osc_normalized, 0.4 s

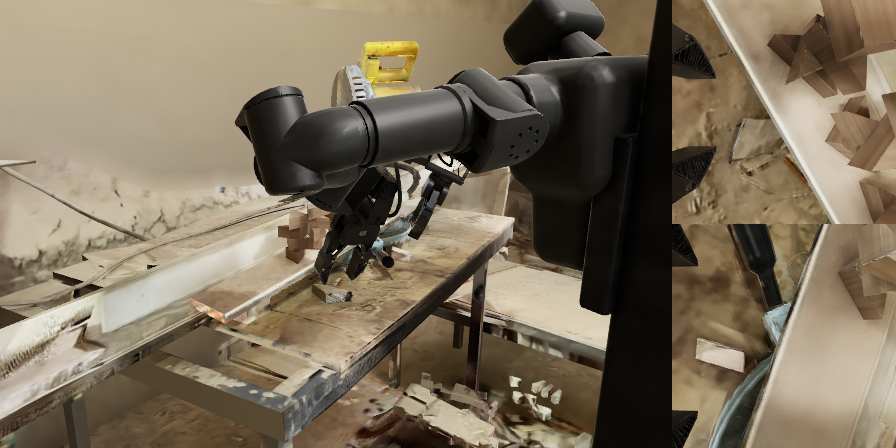R 484 -46 72, 32 27 -91, 74 -67 6, 108. L 329 269 79, 43 5 -90, -2 -100 -7, 60. Camera -603 851 516, 81 -51 -29, -53 -85 0

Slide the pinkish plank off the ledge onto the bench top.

[-0.012, 0.033, 0.110, -0.151, 0.032, 0.424, -1.00, -0.231, 0.199, 0.167, 0.131, -0.001, -0.380, -0.11]
